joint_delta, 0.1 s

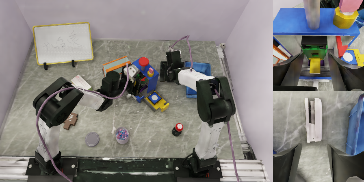R joints 14 111 68 -7 12 9, 455 -218 44, 66 -5 -75, -1 -100 6, 61. L joints -40 115 53 52 9 2, 393 -54 101, 65 -75 -16, -76 -65 0, 58. Camera -175 -14 938, 52 -3 -86, 1 -100 4

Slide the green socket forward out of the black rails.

R499463515492507505501 L500500500500500500501
